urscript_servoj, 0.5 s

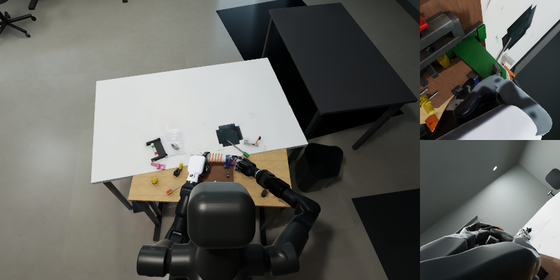R joints -43 -39 58 11 104 5 -10, 523 -98 107, 37 83 41, 73 2 -68, 1, tips -21 115 160, -22 138 177, -27 98 112, -47 103 114, -64 103 107. L joints -19 -1 -12 -2 76 4 -2, 512 28 95, 43 -74 -51, 73 -5 69, 58, tips 47 99 159, 49 177 163, 42 111 103, 62 113 95, 77 117 89. Camera -90 27 1272, 52 -1 -85, -1 -100 0
servoj([-0.7523, -0.6743, 1.0071, 0.1835, 1.8166, 0.0804, -0.1801]) # right
rq_move(252) # right
set_thumb([-0.021, 0.115, 0.160]) # right
set_index([-0.022, 0.138, 0.177]) # right
set_middle([-0.027, 0.098, 0.112]) # right
set_ring([-0.047, 0.103, 0.114]) # right
set_little([-0.064, 0.103, 0.107]) # right
servoj([-0.3401, -0.0138, -0.2110, -0.0284, 1.3323, 0.0762, -0.0424]) # left
rq_move(54) # left
set_thumb([0.047, 0.099, 0.159]) # left
set_index([0.049, 0.177, 0.163]) # left
set_middle([0.042, 0.111, 0.103]) # left
set_ring([0.062, 0.113, 0.095]) # left
set_little([0.077, 0.117, 0.089]) # left

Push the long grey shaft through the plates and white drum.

servoj([-0.7618, -0.6701, 1.0766, 0.2930, 1.5186, -0.0625, -0.0059]) # right
rq_move(255) # right
set_thumb([-0.021, 0.114, 0.160]) # right
rq_move(36) # left
set_index([0.049, 0.176, 0.163]) # left
